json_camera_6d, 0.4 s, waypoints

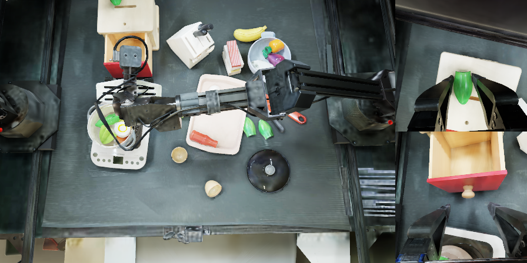R -184 -131 785, -21 -45 87, 97 0 24, 61. L -226 -379 781, -13 -15 98, 96 -27 8, 30. Camera 806, -1 -22 -97
{"right": {"position": [-0.184, -0.131, 0.785], "rotation": [0.114, -0.892, -0.438, 0.970, 0.004, 0.243], "gripper": 0.061}, "left": {"position": [-0.226, -0.379, 0.781], "rotation": [-0.256, -0.950, -0.178, 0.958, -0.274, 0.084], "gripper": 0.030}}

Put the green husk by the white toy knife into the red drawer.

{"right": {"position": [-0.127, -0.106, 0.724], "rotation": [-0.044, -0.912, -0.407, 0.953, -0.160, 0.256], "gripper": 0.062}, "left": {"position": [-0.204, -0.309, 0.744], "rotation": [-0.127, -0.992, 0.008, 0.991, -0.127, 0.031], "gripper": 0.026}}
